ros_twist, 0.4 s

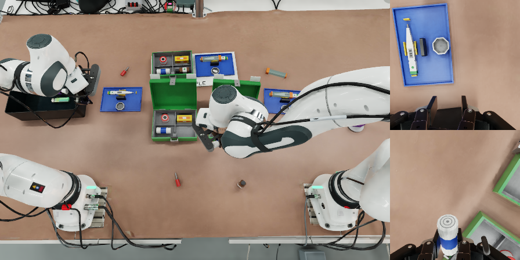R 187 -69 104, -11 -4 -99, 85 51 -11, 27. L 381 487 142, 0 0 -100, -100 7 0, 39. Camera -99 25 1034, 35 1 -94, 0 -100 -1

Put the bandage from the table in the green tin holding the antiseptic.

right_twist: {linear: {x: 0.110, y: -0.020, z: 0.004}, angular: {x: -0.71, y: -0.10, z: -0.76}}
right_gripper: {position: 0.000}
left_twist: {linear: {x: -0.107, y: -0.236, z: -0.018}, angular: {x: 0.01, y: 0.01, z: -0.12}}
left_gripper: {position: 0.039}
